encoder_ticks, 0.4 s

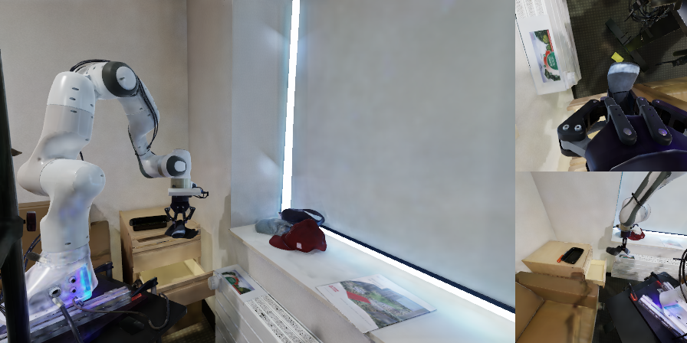R joints 7 12 -6 -138 -5 142 -44, 455 -5 138, -15 -8 -99, -74 67 6, 27. Camera -399 -800 540, 89 43 -13, 44 -90 2
2129,2185,1981,474,1988,3662,1544,27

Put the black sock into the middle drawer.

2152,2271,2012,548,2062,3684,1632,0
